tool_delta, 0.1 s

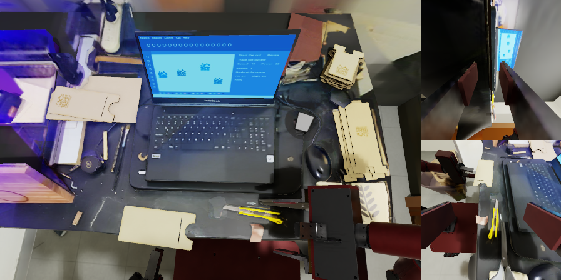R 116 540 -38, -70 71 4, 6 -1 100, 91. L -192 721 -127, 22 1 98, 1 -100 0, 29. Camera 717, -6 96 27, 100 6 0

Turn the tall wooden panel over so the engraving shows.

R500500500500500500501 L500500503500500501501
